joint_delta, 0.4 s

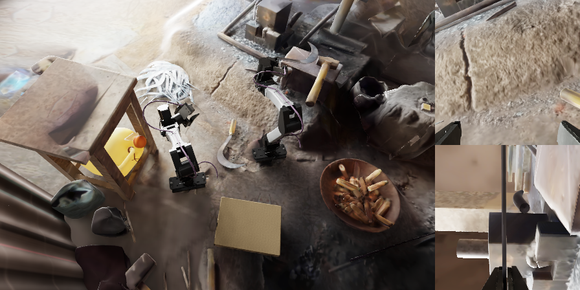R joints 8 69 56 14 55 88, 343 -410 384, 53 -85 0, -3 -2 -100, 2. L joints 12 63 36 1 67 44, 277 105 249, 38 -91 -17, -89 -31 -33, 58. Camera -560 301 1280, 49 -19 -85, -37 -93 0

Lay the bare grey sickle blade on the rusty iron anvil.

R480512485532466500498
